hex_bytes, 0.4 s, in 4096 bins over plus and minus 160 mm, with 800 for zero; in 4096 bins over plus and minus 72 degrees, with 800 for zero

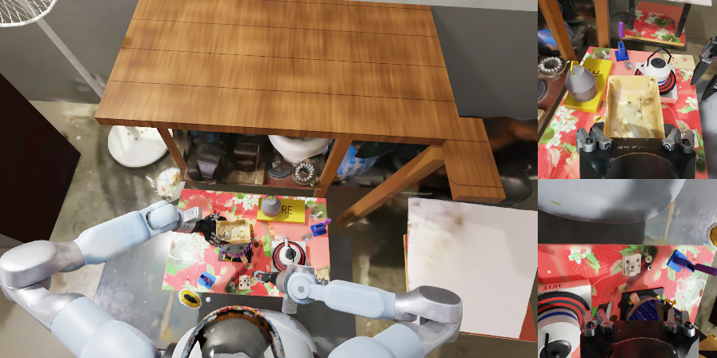R -2 1218 208, -43 86 28, -90 -43 -4, 68. L -124 1164 350, 64 77 6, 10 0 -100, 81. Camera 1362, 2 89 45, 100 -2 0

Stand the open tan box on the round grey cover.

9DC900C65A6C92A7A45726F08019478008008009D8
